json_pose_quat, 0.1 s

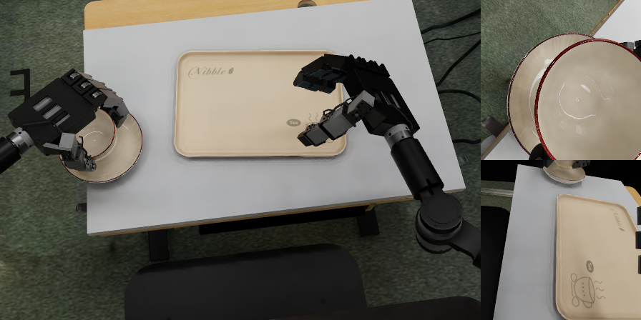R 422 -156 194, -23 65 -73, -76 34 55, 114, tips -112 -40 144, -161 -173 131, -136 -195 131, -109 -214 122. L 476 271 74, -18 2 -98, 97 -16 -18, 71, tips -103 49 142, -137 146 130, -111 165 131, -76 171 128. Camera -4 31 1157, 36 -4 -93, -12 -99 0
{"right": {"position": [0.422, -0.156, 0.194], "rotation": [0.056, -0.441, 0.818, 0.366], "gripper": 0.114, "thumb": [-0.112, -0.040, 0.144], "index": [-0.161, -0.173, 0.131], "middle": [-0.136, -0.195, 0.131], "ring": [-0.109, -0.214, 0.122]}, "left": {"position": [0.476, 0.271, 0.074], "rotation": [0.067, -0.760, -0.644, 0.061], "gripper": 0.071, "thumb": [-0.103, 0.049, 0.142], "index": [-0.137, 0.146, 0.130], "middle": [-0.111, 0.165, 0.131], "ring": [-0.076, 0.171, 0.128]}}

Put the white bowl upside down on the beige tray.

{"right": {"position": [0.413, -0.137, 0.217], "rotation": [0.077, -0.447, 0.780, 0.431], "ring": [-0.109, -0.214, 0.123]}, "left": {"position": [0.467, 0.260, 0.112], "rotation": [0.030, -0.770, -0.634, 0.063], "gripper": 0.069, "thumb": [-0.104, 0.049, 0.142], "index": [-0.137, 0.146, 0.129], "middle": [-0.111, 0.165, 0.130]}}
